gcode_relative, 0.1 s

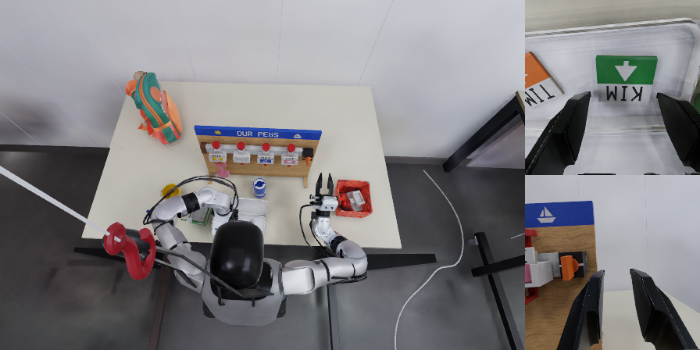R 339 -246 208, 89 -3 45, 0 -100 -5, 21. L 236 96 22, 0 0 -100, 14 99 0, 58. Camera -107 -45 1069, 46 1 -89, 4 -100 1

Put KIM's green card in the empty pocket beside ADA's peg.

T1 G91 G1 X0.0 Y0.0 Z0.0 A0.0 B0.0 C0.0 S22.1
T2 G91 G1 X0.1 Y-0.1 Z-2.0
